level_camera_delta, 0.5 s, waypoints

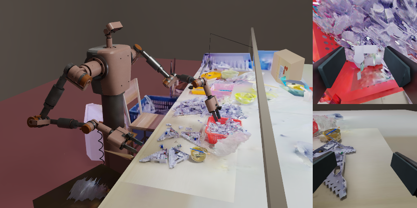R -107 763 1388, 88 35 -32, -35 1 -94, 78. L 440 785 1848, 35 90 -24, -50 -4 -87, 55. Camera 895, 0 34 94, 100 0 0

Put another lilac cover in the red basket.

R500501498 L460441515513526508492
